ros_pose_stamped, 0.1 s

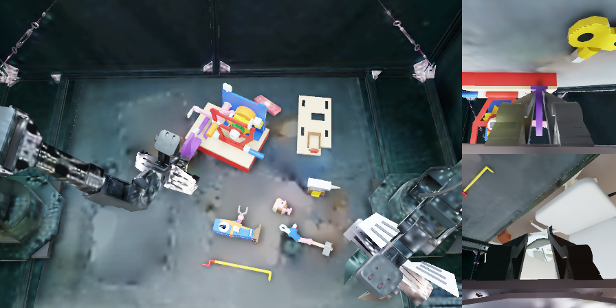R -199 -242 228, -41 46 -79, -75 -66 0, 30. L 141 80 54, 75 -40 -53, 47 88 0, 7. Camera -313 -21 961, 45 -1 -89, -1 -100 1
right_pose: {position: {x: -0.1992, y: -0.2416, z: 0.2279}, orientation: {x: -0.862, y: 0.391, z: 0.295, w: 0.132}}
right_gripper: {position: 0.0297}
left_pose: {position: {x: 0.1413, y: 0.0803, z: 0.0535}, orientation: {x: 0.211, y: 0.847, z: -0.120, w: 0.472}}
left_gripper: {position: 0.0074}

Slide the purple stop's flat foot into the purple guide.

right_pose: {position: {x: -0.1993, y: -0.2416, z: 0.2279}, orientation: {x: -0.862, y: 0.391, z: 0.295, w: 0.132}}
right_gripper: {position: 0.0291}
left_pose: {position: {x: 0.1450, y: 0.0783, z: 0.0526}, orientation: {x: 0.206, y: 0.849, z: -0.123, w: 0.470}}
left_gripper: {position: 0.0000}
